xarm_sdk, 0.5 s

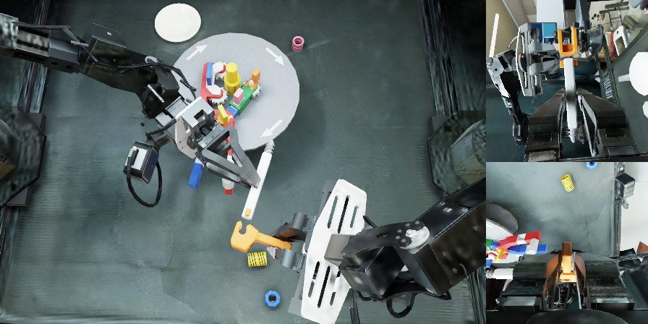R -188 -62 240, 16 47 -87, -95 32 0, 10. L -108 -33 242, -73 -68 -1, 1 0 -100, 12. Camera -263 -23 776, 33 1 -95, 2 -100 0
right.set_servo_cartesian([-188.0, -62.0, 240.3, -179.9, 29.7, -108.5])
right.set_gripper_position(127)
left.set_servo_cartesian([-107.5, -32.6, 241.8, -90.5, 0.5, 132.9])
left.set_gripper_position(162)

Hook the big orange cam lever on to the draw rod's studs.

right.set_servo_cartesian([-187.7, -61.9, 240.3, -179.8, 29.7, -108.6])
right.set_gripper_position(0)
left.set_servo_cartesian([-114.5, -33.8, 239.7, -90.1, 0.4, 131.2])
left.set_gripper_position(0)
